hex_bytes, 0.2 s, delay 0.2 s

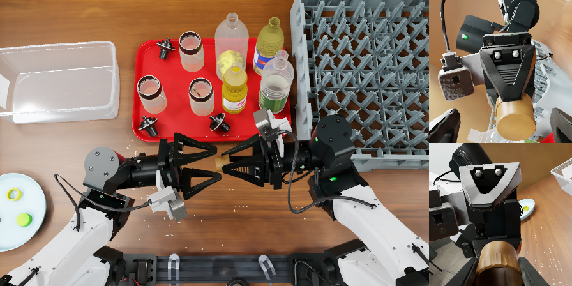R 16 651 174, -100 3 -8, -5 52 85, 31. L -15 643 168, 100 -5 8, 8 89 -45, 71. Camera 889, -2 95 31, 100 2 0

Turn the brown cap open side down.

800800800800800800FFF81680781F7FF8147F9405
